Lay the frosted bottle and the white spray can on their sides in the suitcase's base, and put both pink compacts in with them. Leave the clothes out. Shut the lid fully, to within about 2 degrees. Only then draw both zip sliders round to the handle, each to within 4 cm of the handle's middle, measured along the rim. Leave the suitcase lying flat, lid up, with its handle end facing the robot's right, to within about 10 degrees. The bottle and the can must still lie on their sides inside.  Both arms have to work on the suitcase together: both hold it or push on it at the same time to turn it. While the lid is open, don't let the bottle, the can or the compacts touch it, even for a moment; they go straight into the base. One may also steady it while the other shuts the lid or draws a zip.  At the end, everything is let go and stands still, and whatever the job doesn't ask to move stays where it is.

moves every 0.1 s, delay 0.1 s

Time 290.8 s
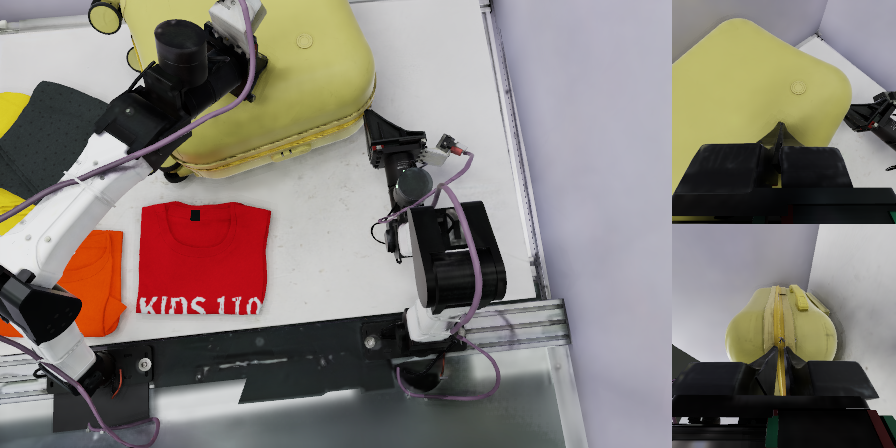C579 R516691345483505598497600494008 L471659353552539576583499444000

R502503548497485497500 L497552484485502511500
R502502554498484498500 L497552484485502511500
R502502559498485498500 L497552484485502511500
R501501561499488498500 L497552484485502511500
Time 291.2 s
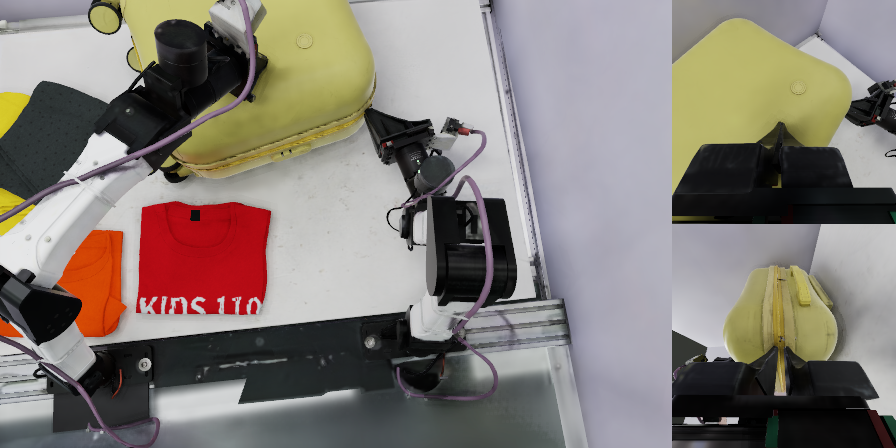C579 R516691346461505592499600494008 L471659353552539576583499444000

R503501564499494498500 L497552484485502511500
R503501563499502498500 L497550485486501510500
R504501562499509497500 L498549487487501510500
R504501562498515497500 L497538492490500508500
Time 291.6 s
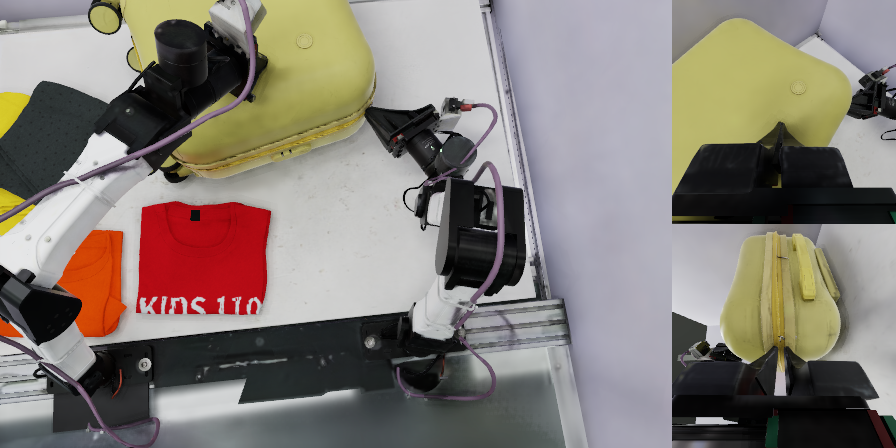C579 R515691347442505581500600494008 L471659353552539576583499444000

R505501562499517498500 L496530495493499506500
R505501561499518498500 L496523498495499505500
R505501561499519498500 L496519500497498504500
R505501561499519498500 L496515501498498503500
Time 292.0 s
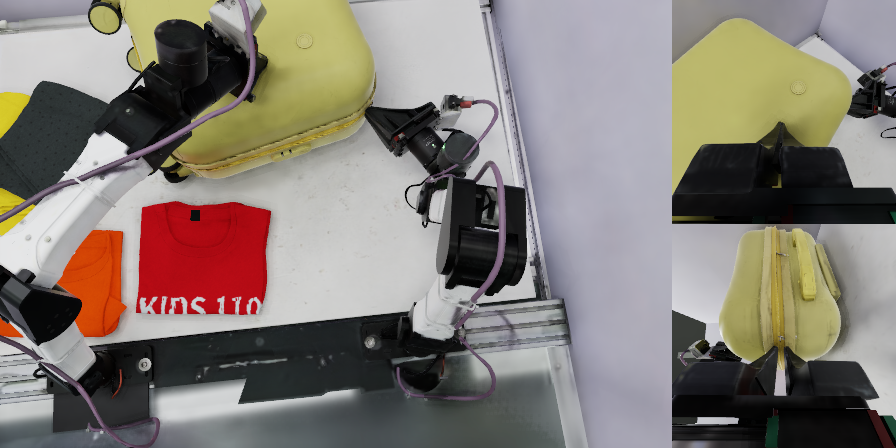C579 R515691347440505579500600494008 L471659353552539576583499444000

R505501561499519498500 L497511501499498503500
R505501561499519498500 L497508501499498502500
R505501561499519498500 L498507502500498502500
R505501561499519498500 L498503502501498501500
R505501561499519498500 L498501503
R505501561499519498500 L499498503502498500500
R505501561499519498500 L499497503503498500500
R505501561499519498500 L499497503503498500500
R505501561499519498500 L499497503
R505501561499519498500 L499497503
R505501561499519498500 L499497503
R505501561499519498500 L499497503
R505501561499519498500 L499498502
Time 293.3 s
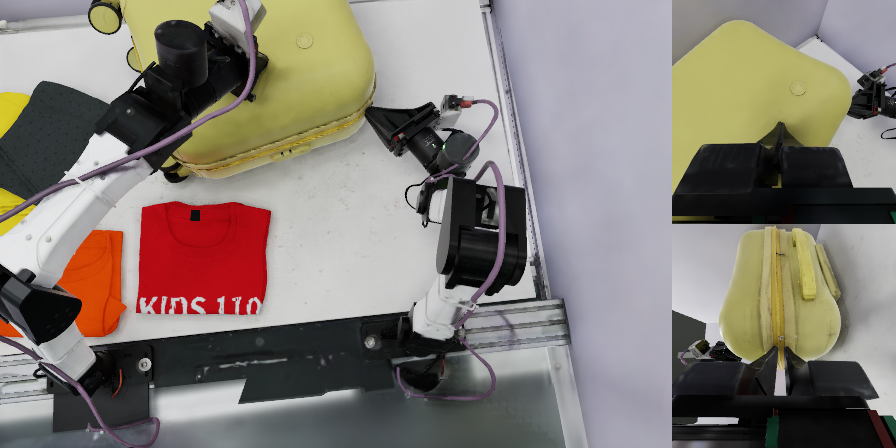C579 R515691347439505579500600494008 L471659354552538576583499444000

R505501561499519498500 L498498502
R505501561499519498500 L498498501
R505501561499519498500 L498498501
R505501561499519498500 L498498501
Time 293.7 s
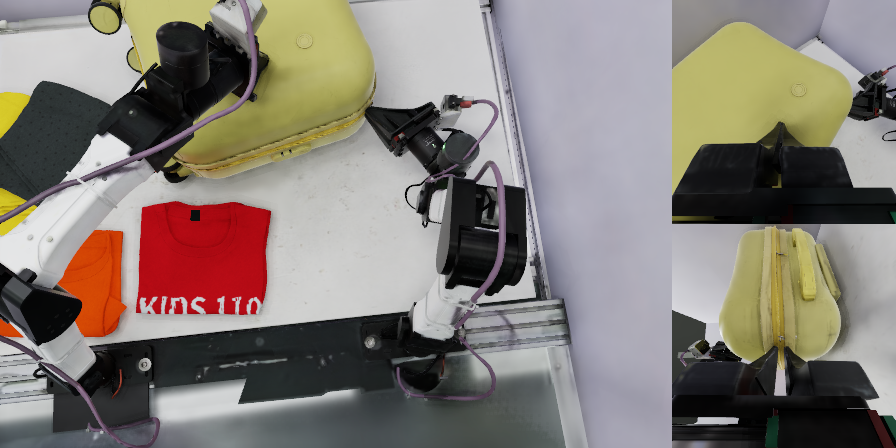C579 R515691347439505579500600494008 L472659354552537577583500444000

R505501561499519498500 L498498500
R505501561499519498500 L498498500
R505501561499519498500 L498498500
R505501561499519498500 L498498500
R505501561499519498500 L498498500
R500500500500500500500 L500500500
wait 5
R500500502
hold
hold
R500501502
R501500501
R504501498499500498500
R505501497
R504501497
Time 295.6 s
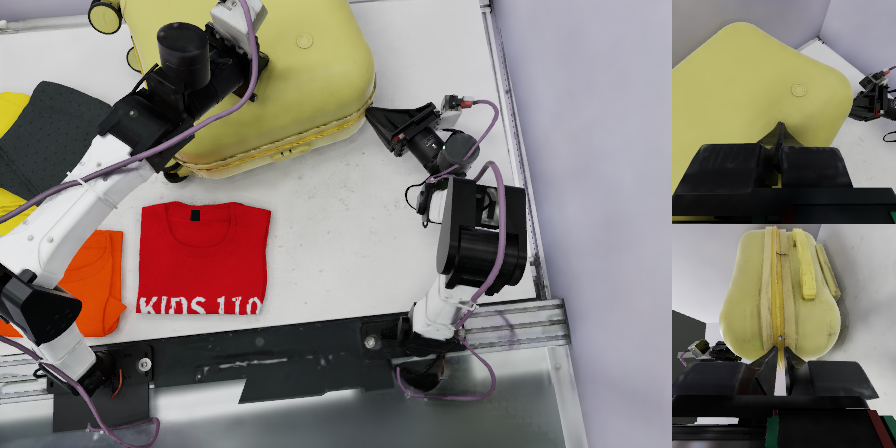C579 R516691347440505579501600494008 L472659354551537578583500445000

R502501497
R502500497
R502500497
R502500497
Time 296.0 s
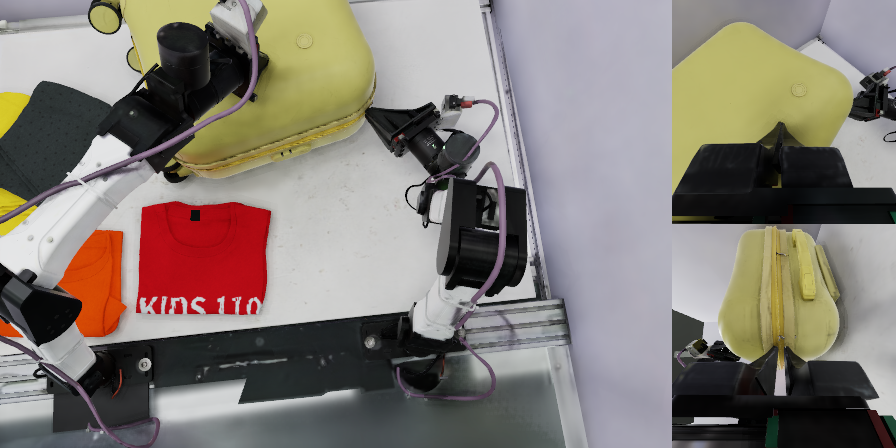C579 R516691347440506579502600494008 L471659354551537578583500445000

R502500497
R501498498
R500495499
R498494499
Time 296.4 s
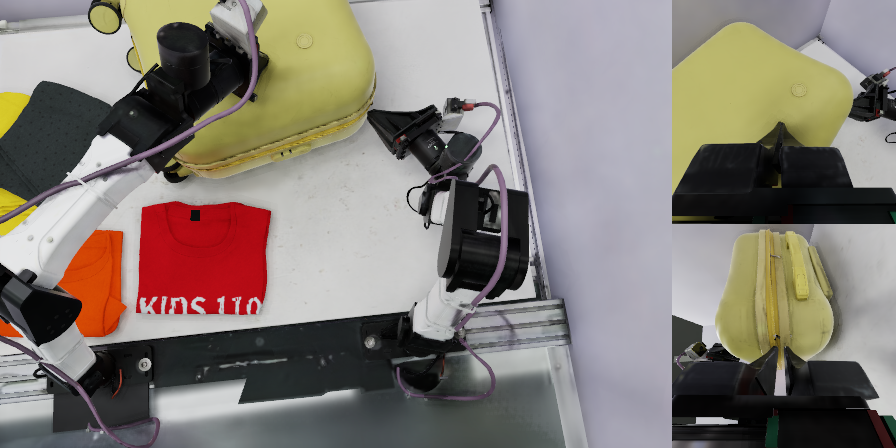C579 R517693347440508580502600491008 L471659354551537578583500445000

R498495500
R498497500
R499497500
R499497500
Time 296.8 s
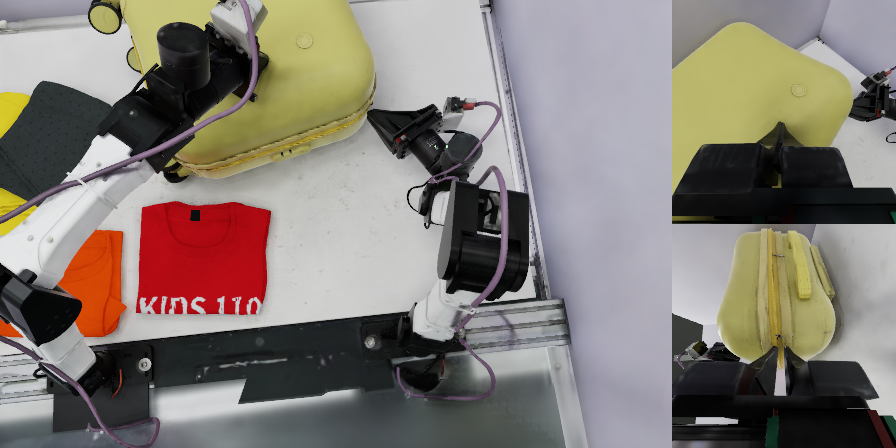C579 R517692346440508580502600492008 L472659354551537578583500445000

R499498500
R499498501
R500498501
hold
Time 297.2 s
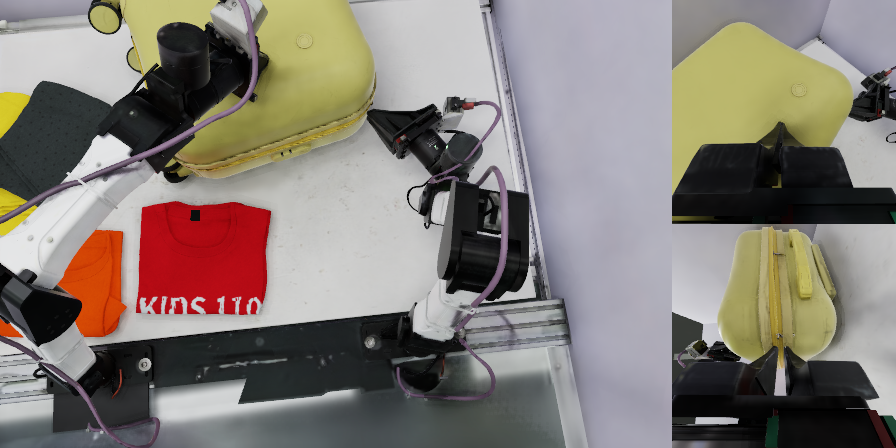C579 R516692346440507579502600492008 L472659354551537578583500445000

hold
hold
hold
hold
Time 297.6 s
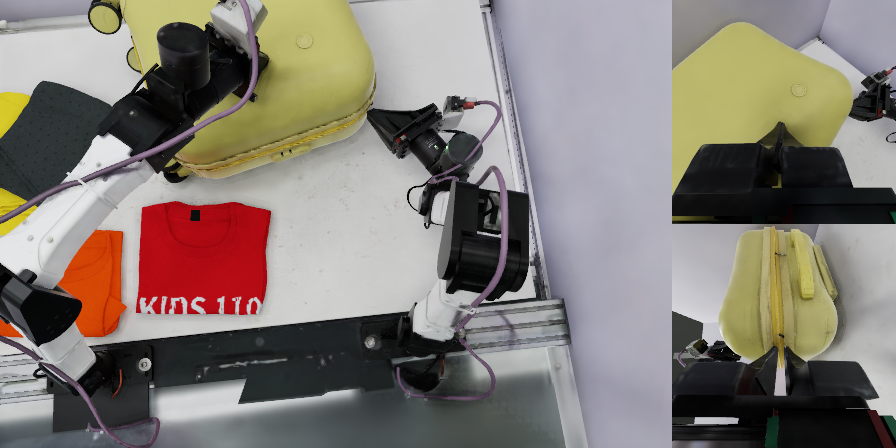C579 R516691346440507579502600493008 L472659354551537578583500445000

R501500503
R502499505499501500500
R504499507
R505499509
R506500510
R508501512499502500500
R508501513
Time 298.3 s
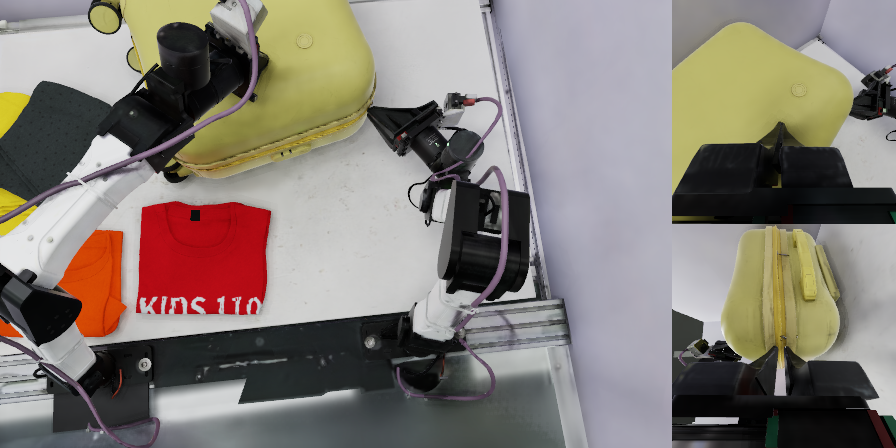C579 R516690347438506579502600494008 L472659354551537578583500445000

R510501515500503500500
R510501517500503499500
R511501519499503499500
R510501521499503499500
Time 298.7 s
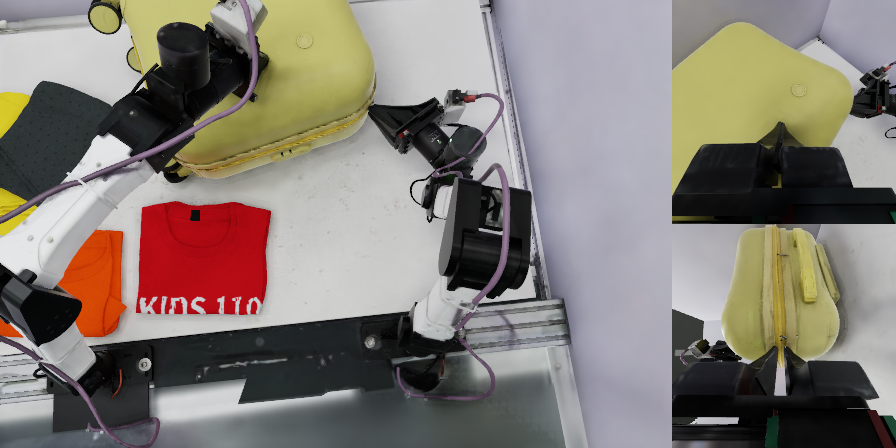C579 R517690348437507577502600493008 L472659354551537578583500445000

R510501522500503499500
R509501523
R508501522501502499500
R507501522
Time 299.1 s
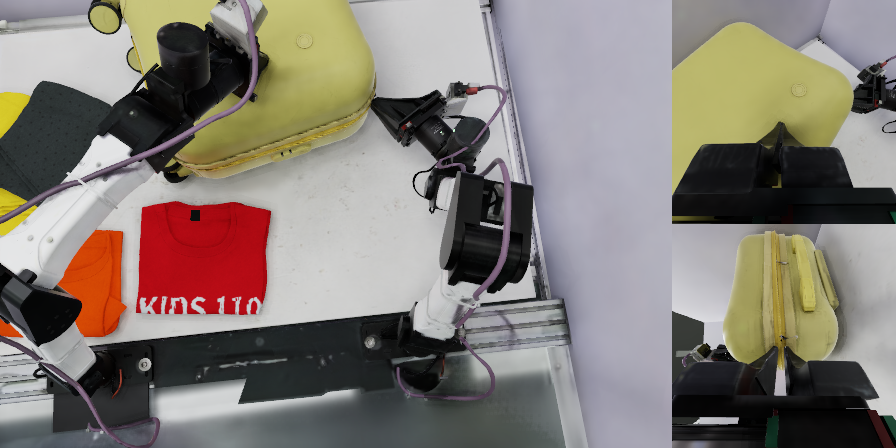C579 R518690352437507577502600493008 L472659354551537578583500445000

R506500521
R505500521500502499500
R505500522
R506500522501503499500
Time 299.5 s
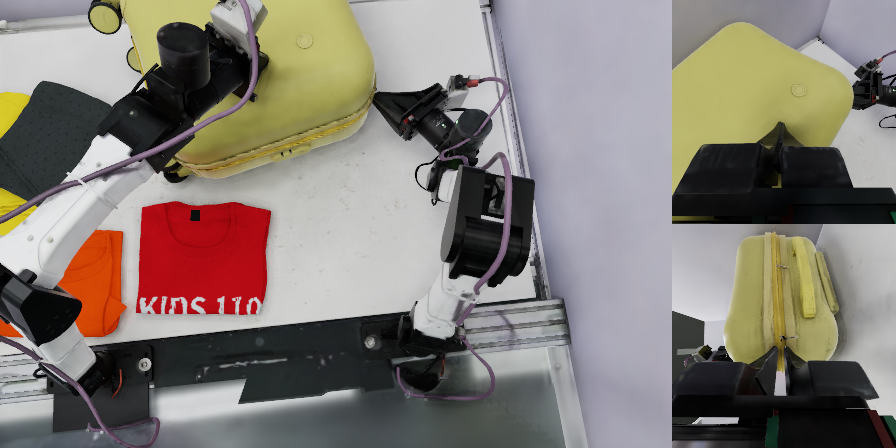C579 R519690355434507575502600492008 L472659354551537578583500445000

R505500522501504499500
R504500522501504498500
R503500522501505498500
R503500523501506498500
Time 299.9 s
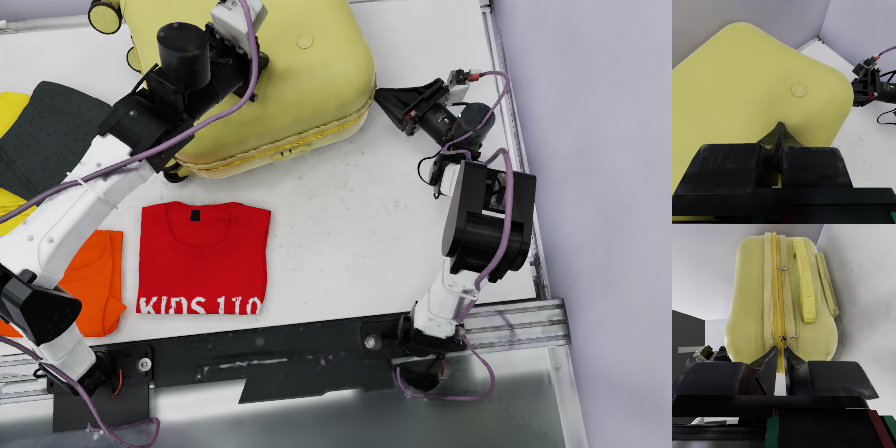C579 R519690356432507573501600492008 L472659354551537578583500445000

R503500524501506498500
R503500524501507498500
R503500523501507498500
R503500522502508498500
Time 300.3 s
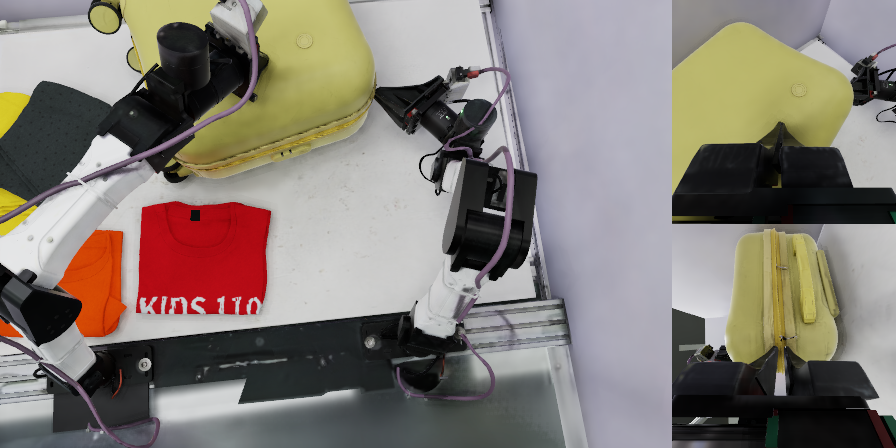C579 R519690357431507572501600492008 L471659354551537578583500445000

R503500522502509498500
R503500522502509498500
R503500522502509498500
R503500522502509498500
R503500522502509498500
R503500522502509498500
R503500522502509498500
R503500522502509498500
R503500522502509498500
R503500522502509498500
R500500500500500500500
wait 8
R499500501500502500500
R498501502500507499500
R497501503500514499500
R497502503500521499500
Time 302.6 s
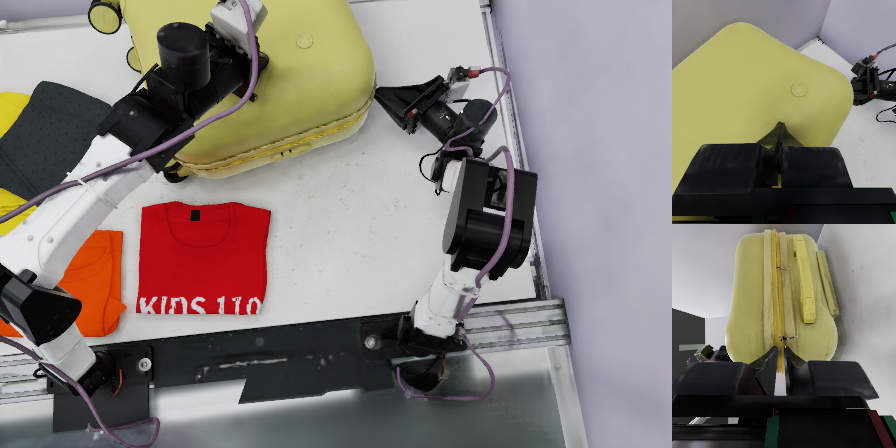C579 R520691357432506573501600493008 L471659354551537578583500445000

R498501500499526499500
R500501498499528499500
R502500496500527499500
R504500495500523499500
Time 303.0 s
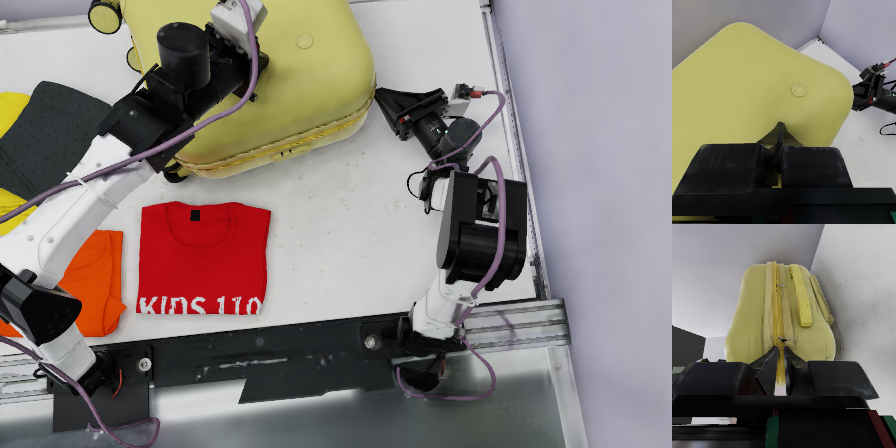C579 R521691357452507588501600492008 L471659354551537578583500445000

R504500495500517500500
R503498497500510500500
R505496499501507500500
R506494499502504500500
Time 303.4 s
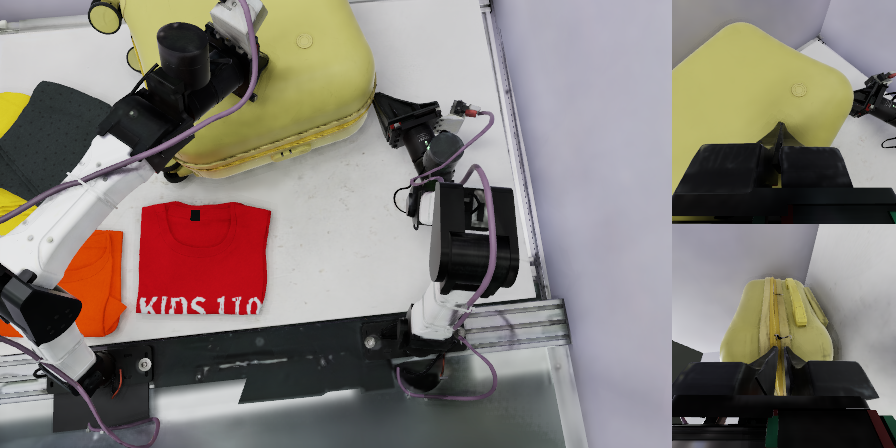C579 R520692355466509594501600491008 L471659354551537578583500445000

R503495498502503500500
R501496497
R501497497
R500497498
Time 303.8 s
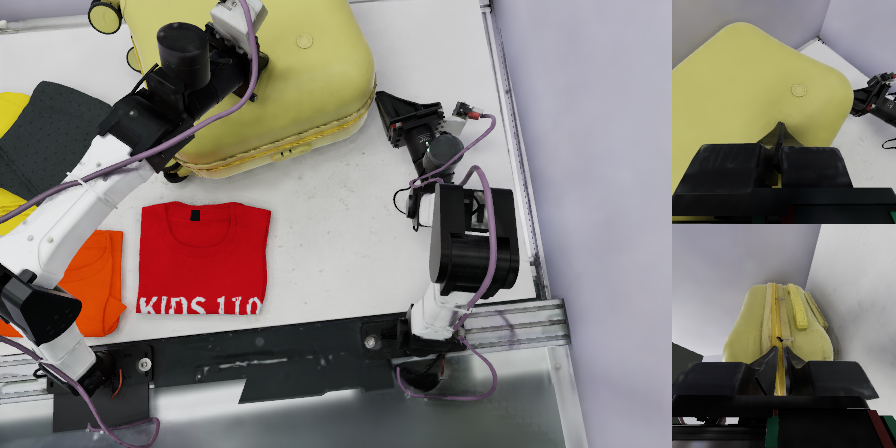C579 R522692355469508595501600492008 L471659354551537578583500445000

R499498499
hold
hold
hold
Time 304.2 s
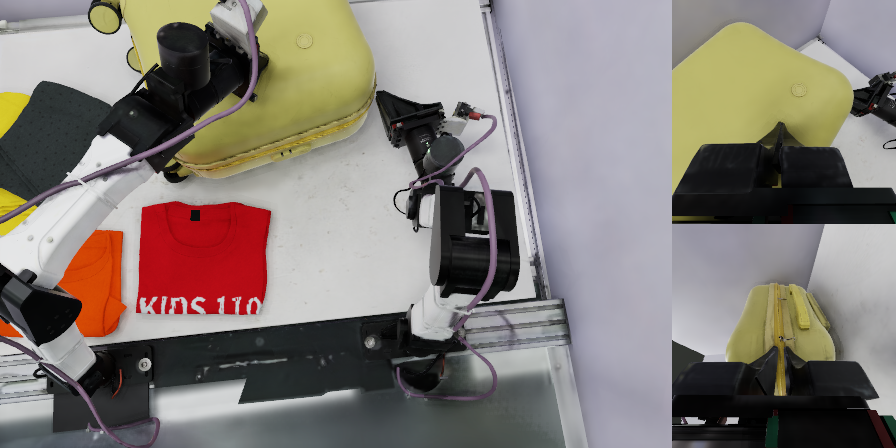C579 R522691355469507595501600493008 L471659354551537578583500445000

hold
R499501502
R499500505
R499500507
R500500510
R500500514499498500500
R500500517499497500500
R499504518498494500500
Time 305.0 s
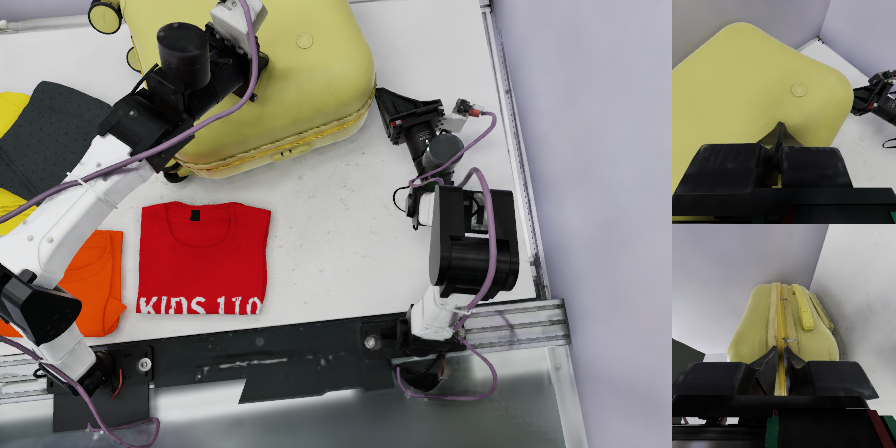C579 R521689356469505595501600495008 L471659354551537578583500445000

R499508519497493500500
R497508521497491500500
R497509519497491500500
R497509516497493500500
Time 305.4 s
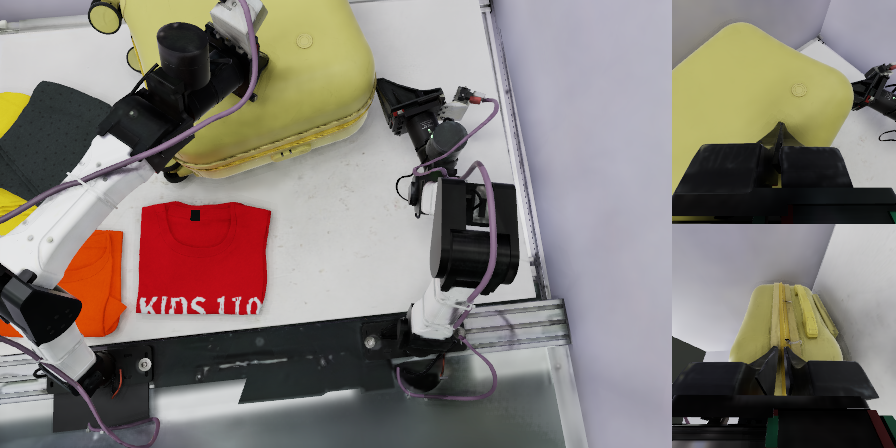C579 R521688361465505593501600495008 L471659354551537578583500445000

R498509515497493500500
R498509514497493500500
R498509514497493500500
R498509513497494500500
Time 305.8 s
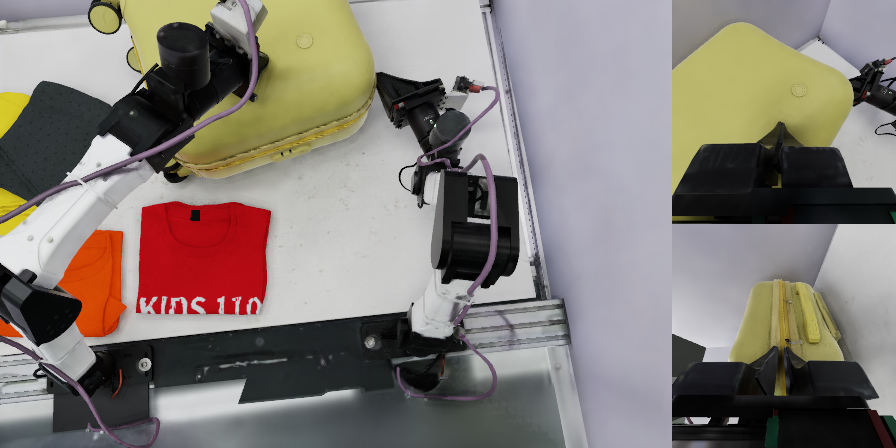C579 R520688363459505591501600495008 L471659354551537578583500445000

R498509512497494500500
R498509510497495500500
R498509509498496500500
R499509507498497500500
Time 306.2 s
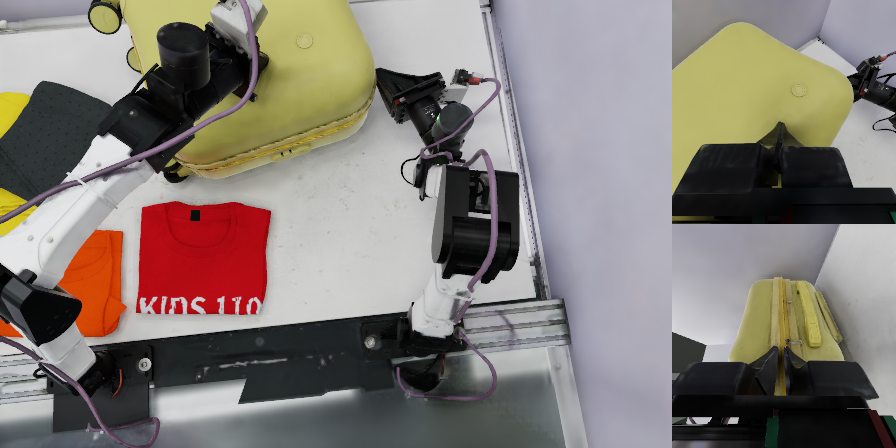C579 R520688365456505590501600495008 L471659354551537578583500445000

R499509506498498500500
R499509506498498500500
R499509506498498500500
R499509505497498500500
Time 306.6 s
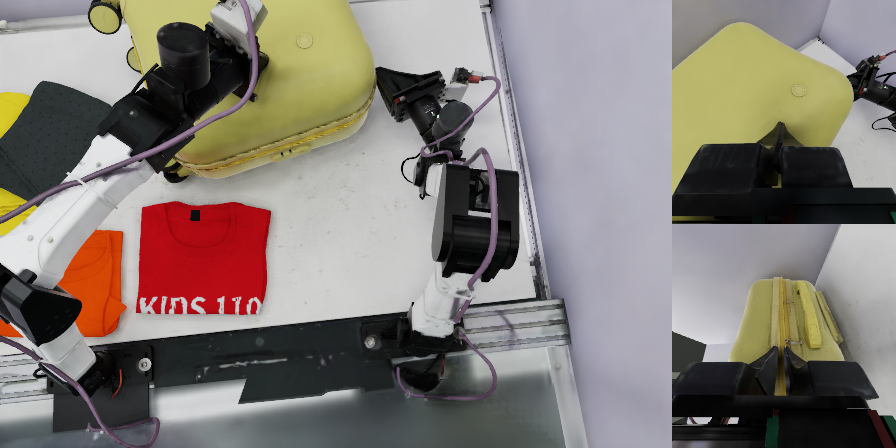C579 R520688366455505589501600496008 L471659354551537578583500445000

R499509502497499500500
R500509499497500500500
R500508498497500500500
R500508498497500500500
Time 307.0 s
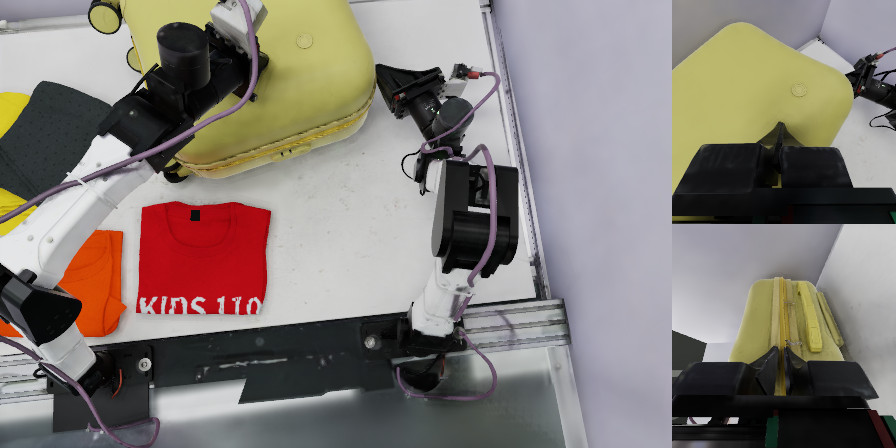C579 R520688367454504589501600496008 L471659354551537578583500445000

R500508498497500500500
R500508498497500500500
R500508498497500500500
R500508499497500500500
R500508499497500499500
R500507499497500499500
R500507499
R499505499
R499495498
R500486500506500500500
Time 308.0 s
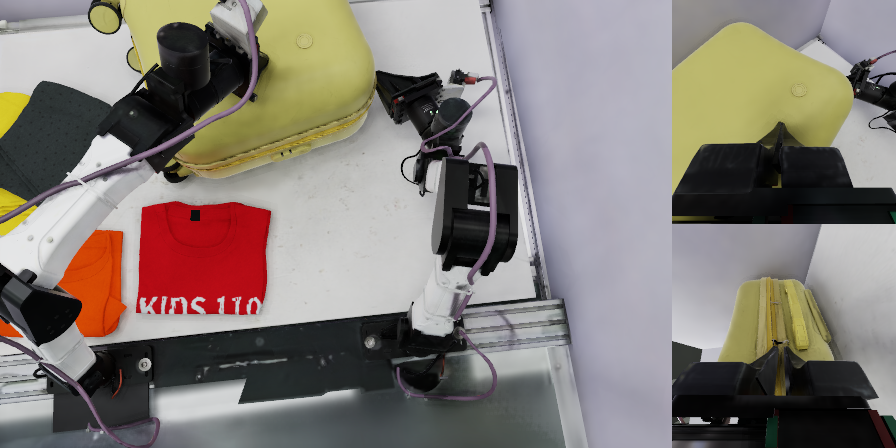C579 R520694367454512588501599488008 L471659354551537578583500445000

R500483501507500500500
R500483501507500500500
R500484501506500500500
R500486501505500500500
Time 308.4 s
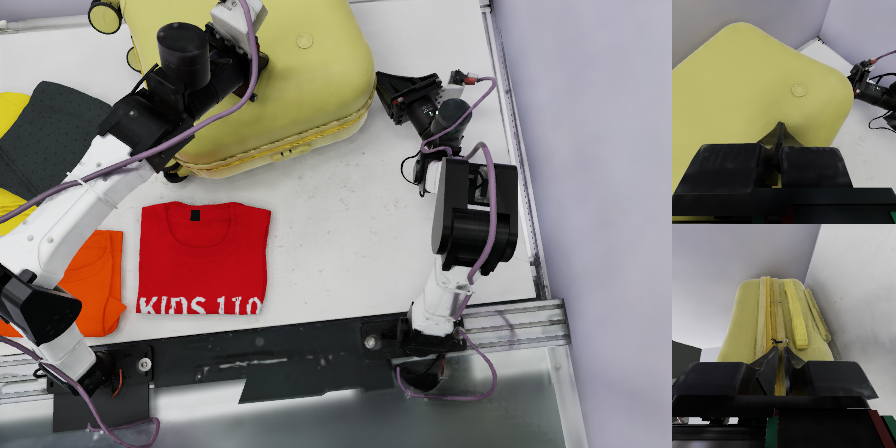C579 R519694367454511588502599489008 L471659354551537578583500445000

R500488501504500500500
R500490501
R500492500
R500494500
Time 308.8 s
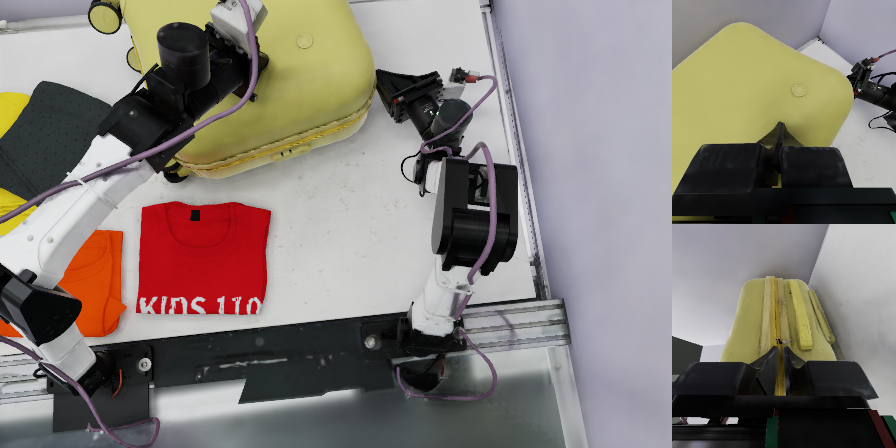C579 R519692367454508588502600492008 L471659354551537578583500445000

R500495500
R500496500
R500496500
R498497502500498501500
R496498503499496501500
R495498506499494500500
R493498509499491500500
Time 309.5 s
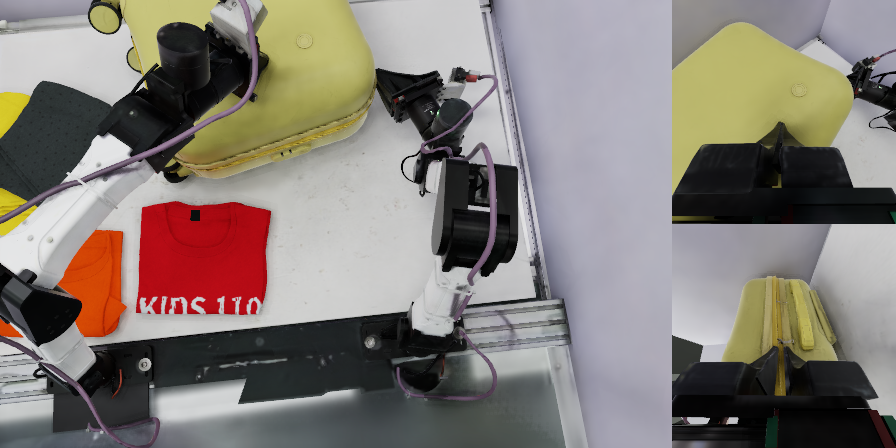C579 R519692367454508588502600492008 L471659354551537578583500445000

R492497513500489500500
R490497517502488500500
R489496521503488500500
R489496520504489500500
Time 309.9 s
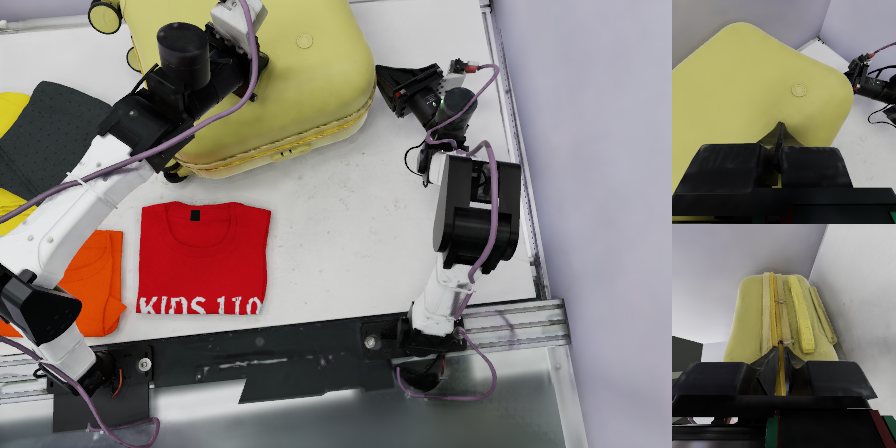C579 R519692370448510585502599489007 L471659354551537578583500445000

R490496516504491500500
R490499512502493500500
R490500512502494500500
R490500513502495500500
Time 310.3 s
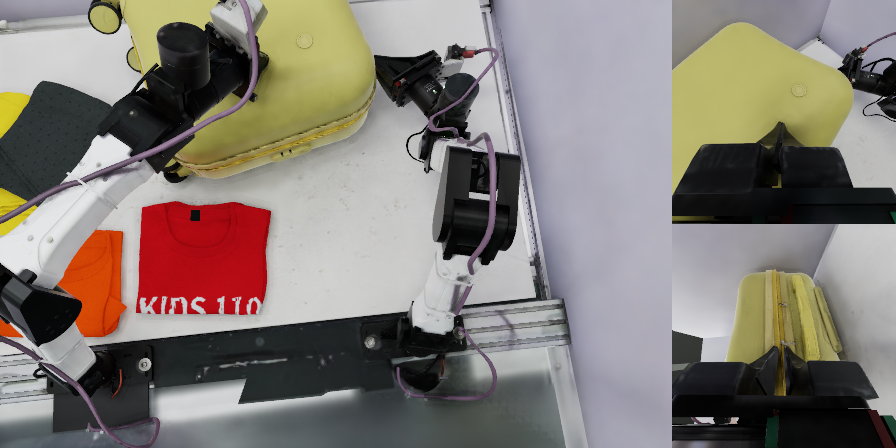C579 R518690373443509582503600491008 L472659354551537578583500445000

R490500512503496500500
R490500512503496500500
R490500513503496500500
R490500513503497500500
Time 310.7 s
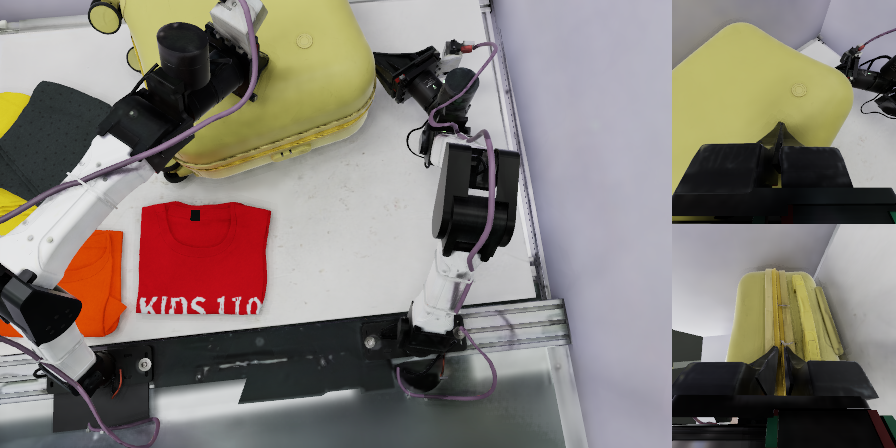C579 R517690375441509580503600491008 L472659354551537578583500445000

R491500511502498500500
R492500508
R493500508
R493500508
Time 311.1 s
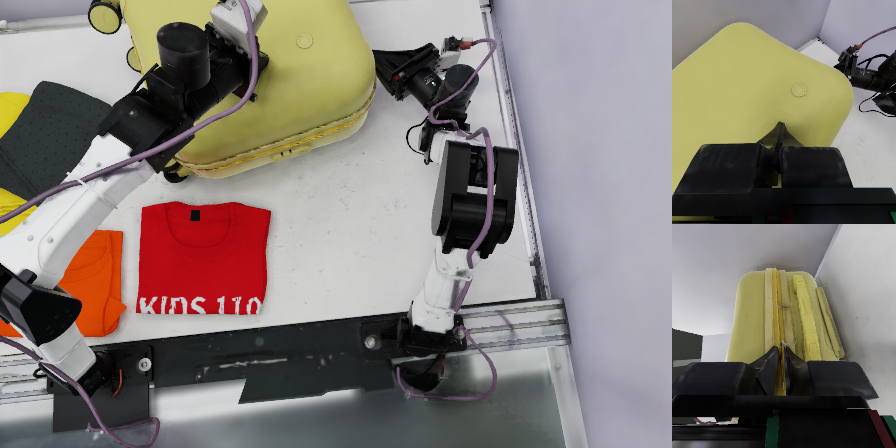C579 R516690376440508579503600492008 L472659354551537578583500445000

R492500508
R493500506
R494500504
R495500501
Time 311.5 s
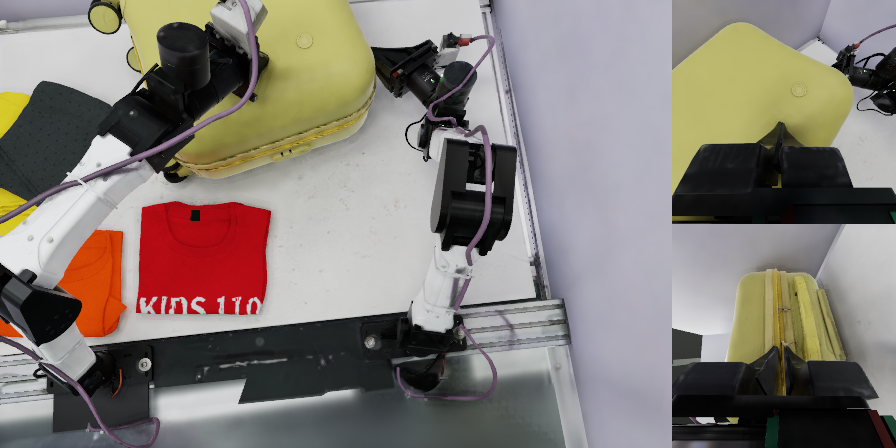C579 R516690378439508579503600492008 L472659354551537578583500445000

R496500501
R497500500
R497500499
R497500498
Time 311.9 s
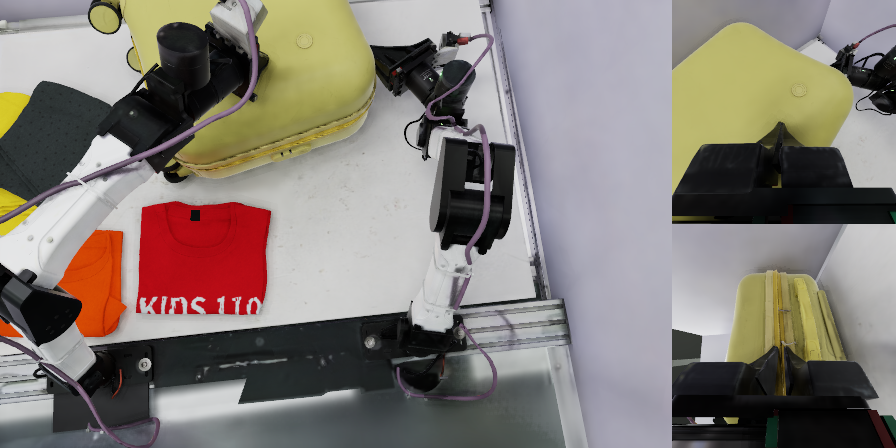C579 R515690379440508580503600493008 L472659354551537578583500445000

R498500498
R498500498
R498500498
R498500498
R498500498
R498500498
R497501495
R496502492500498500500
R496502491
R495503490
R495503492
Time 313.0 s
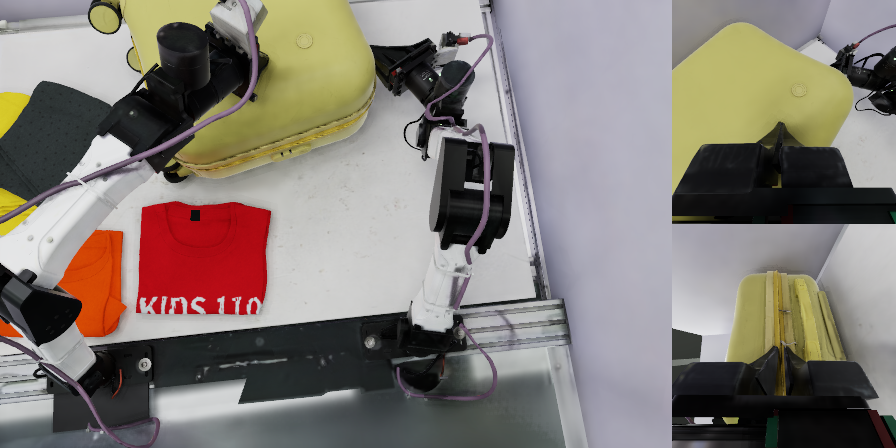C579 R515690379440507580503600494008 L472659354551537578583500445000

R495503494
R494503497498497500500
R493502501498497500500
R492502505498496500500
R490502509498495500500
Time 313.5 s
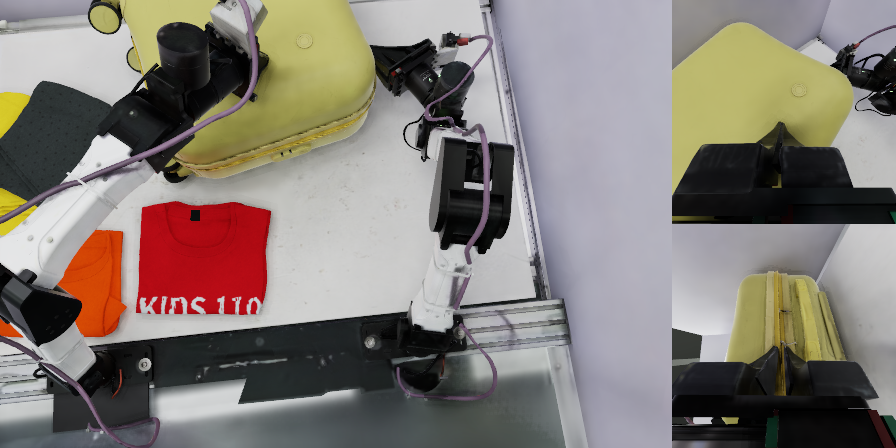C579 R515690379440506580503600494008 L472659354551537578583500445000

R488502512498495500500
R488502512498495500500
R490502509498496500500
R491501507498496500500
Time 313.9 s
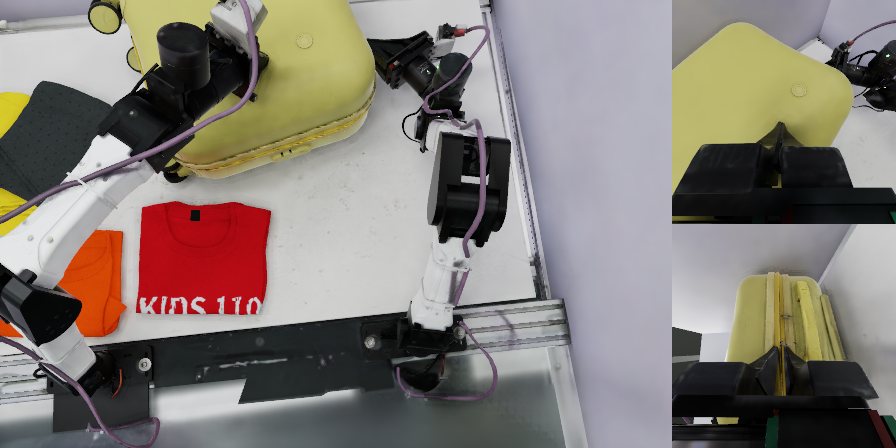C579 R514690383438506578503600495008 L472659354551537578583500445000

R491502507497497500500
R491501507497496500500
R492501505497497500500
R492501504498497500500
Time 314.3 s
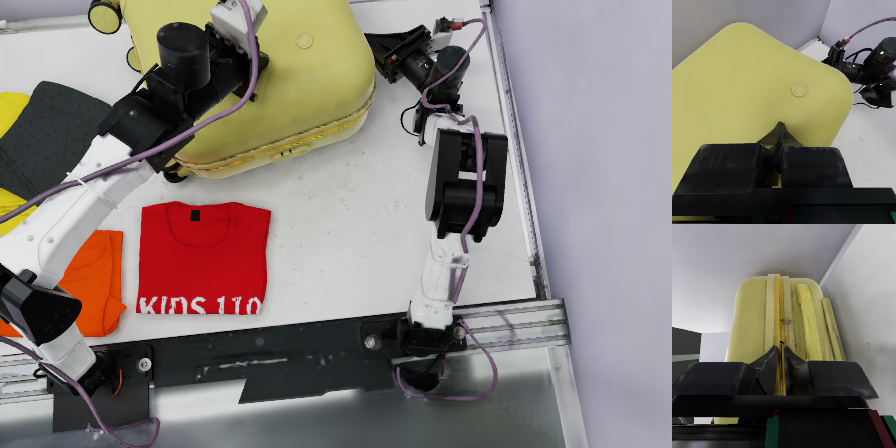C579 R513690385437505578503600495008 L472659354551537578583500445000

R492501504498497500500
R493501503498497500500
R493501502497498500500
R494501499497498500500
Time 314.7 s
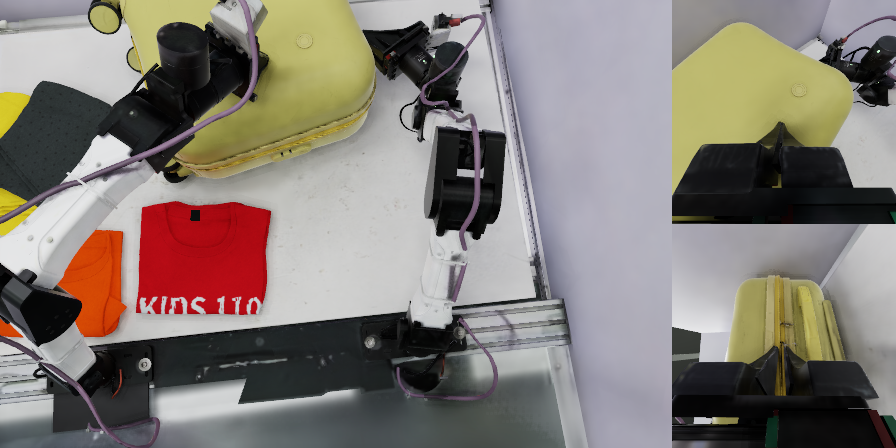C579 R512690387437505577503600496008 L472659354551537578583500445000

R494502499497498500500
R494501499497498500500
R494501499497498500500
R495502499497498500500
R495501498
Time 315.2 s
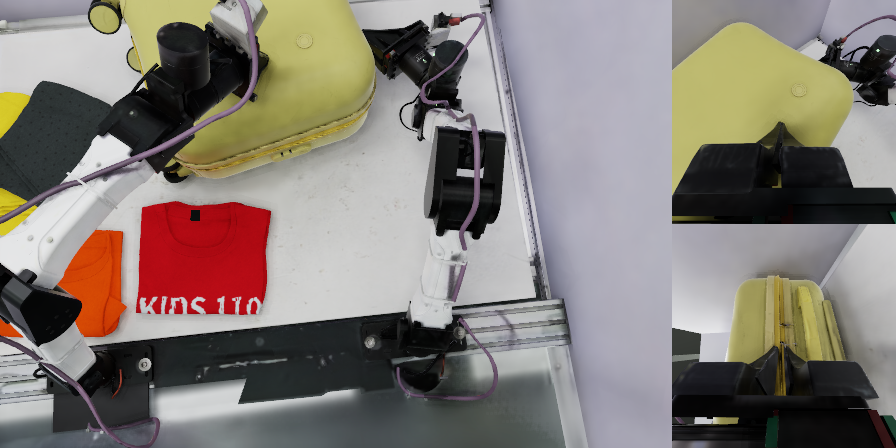C579 R512690387437506577503600495008 L472659354551537578583500445000

R495501498
R496501497
R496501497
R496501497
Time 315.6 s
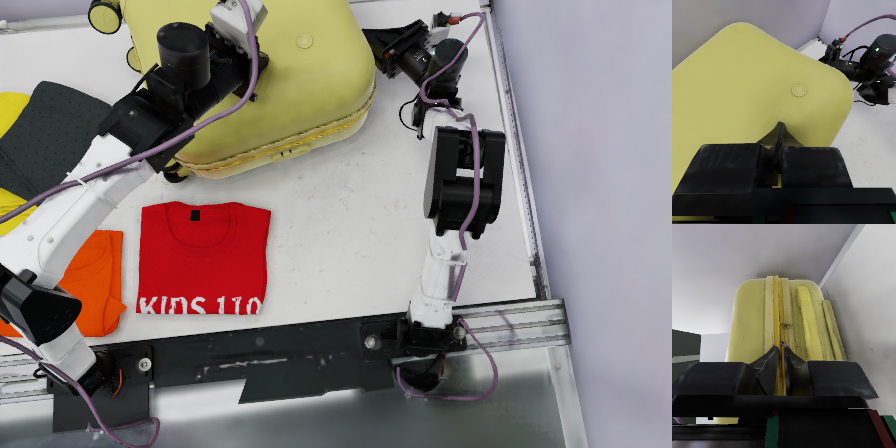C579 R512690387436507577503600494008 L472659354551537578583500445000

R496501497
R496501497
R496501497
R496501497
R499501495500497500500 L500498498498501500500
R501501492499496500500 L499496496497501501500
R507500485499494500500 L497484498496501498500
R513500479499491500500 L497473500496501494500
R518500468499486500500 L488466507497501486500
R523501458499481500500 L477459513498500477500
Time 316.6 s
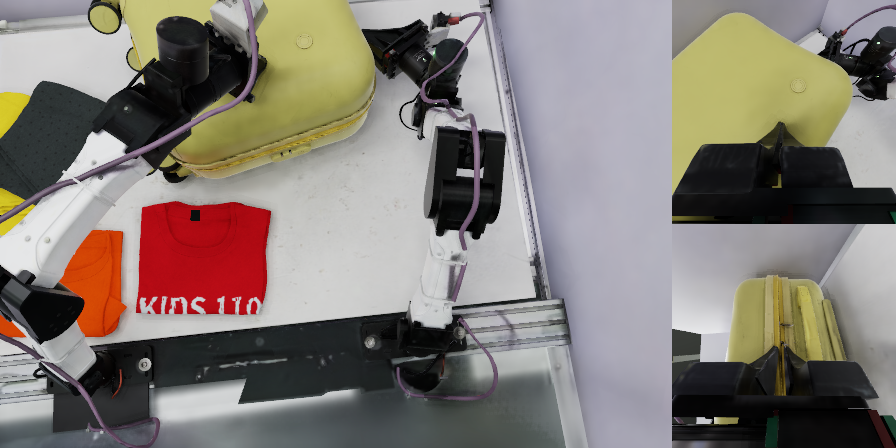C579 R512690387435507576503600494008 L471659352551543575583498444000

R526501456499481500500 L466457518499499473500
R528504458499483499500 L458456518499497471500
R527506465498488499500 L465456512501498474500
R525508469497491499500 L467455508502499475500
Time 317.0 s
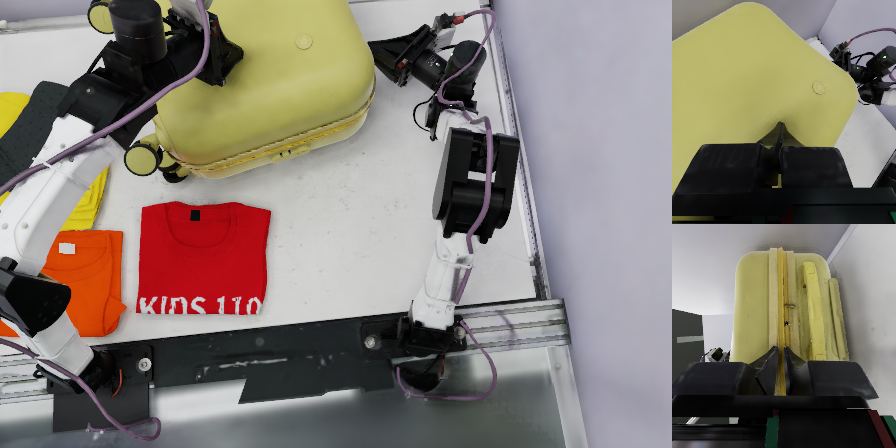C579 R514688378423505563503600496008 L459659358555541572583478450000

R524509472497494499500 L469455507503499475500
R522509475497496499500 L471454506505499477500
R520510476497497499500 L465454507505498477500
R517510476496497499500 L462454507505498476500
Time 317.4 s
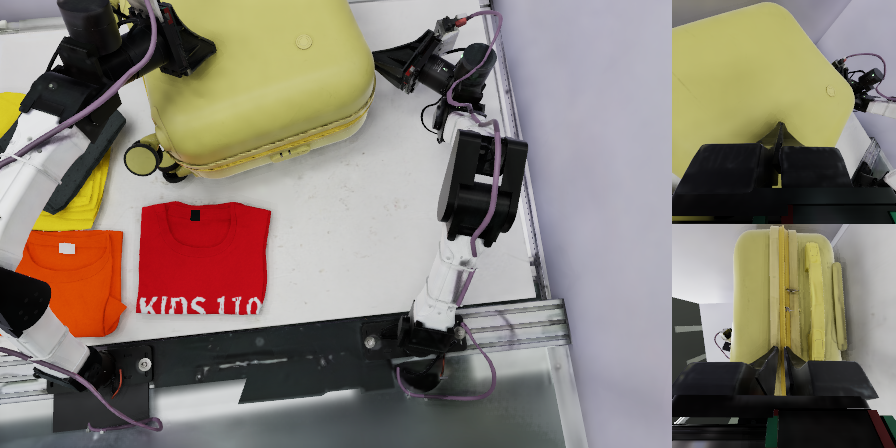C579 R516688373418505557504600497008 L448659360559538572580459456000

R515510477496497500500 L466454505506499477500
R514510478496497500500 L463453505506498477500
R513510479496497500500 L462454504507498478500
R512510479496497500500 L465453502507499479500
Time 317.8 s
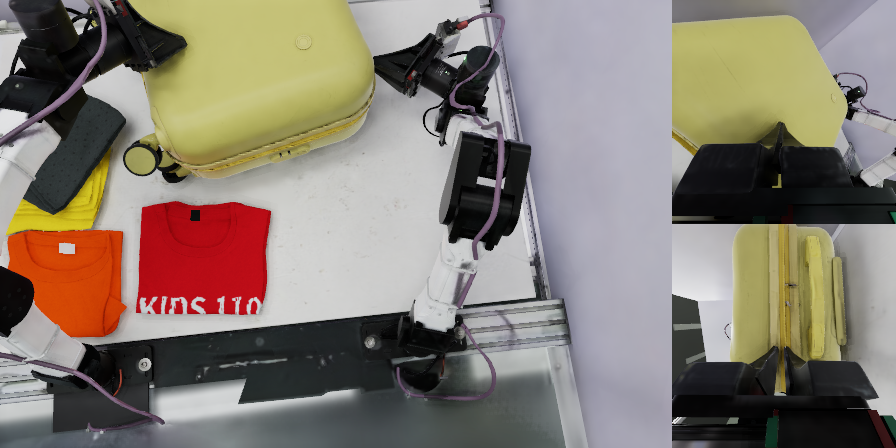C579 R516688371417505556504600497008 L435660363561532573573441465000

R513510481496497500500 L462454502508499479500
R513510482496498500500 L461455502508499480500
R514510484495498501500 L464455501509499481500
R514510485495499501500 L463457500509499481500
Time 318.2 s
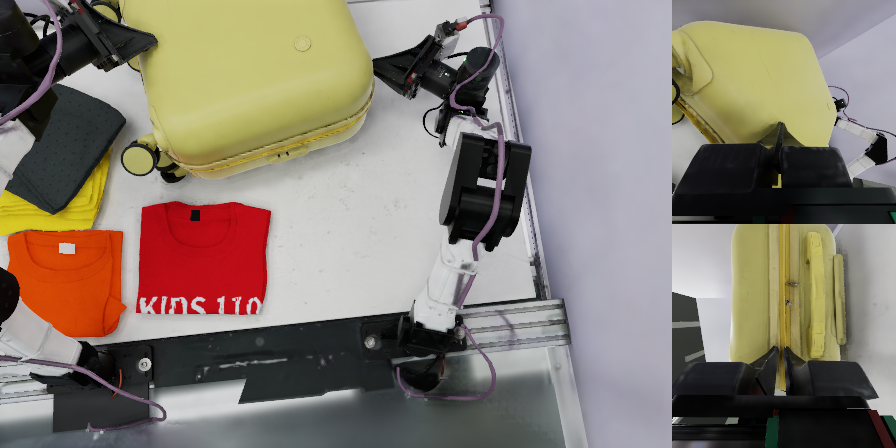C579 R516688370416505555505600498008 L422660364561527574563427474000

R514510485495499501500 L463460501509499481500
R514510485495499501500 L468460501511500482500
R513509487496499500500 L468466502510500482500
R511506495 L469476504509501482500
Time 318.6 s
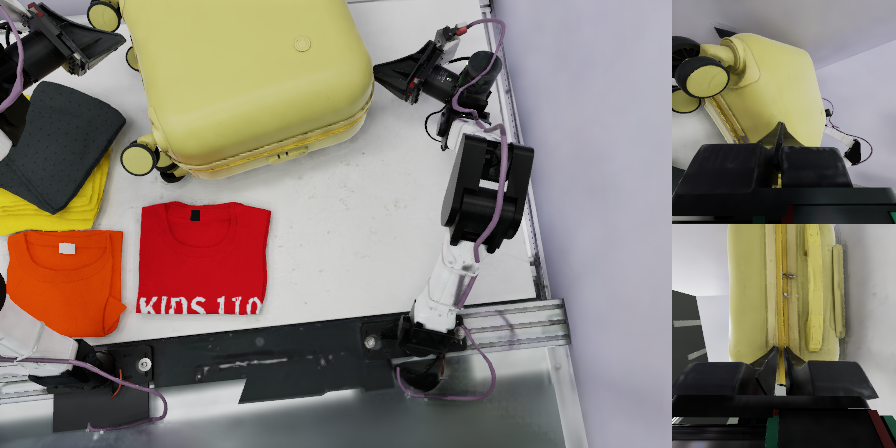C579 R517689366414505551504600496008 L408661365560521577551416483000

R509502503499504499500 L473483505508501484500
R508500507500505499500 L475494507506501484500
R507499508501506499500 L479499507506500484500
R506499508501505499500 L483496506507501485500
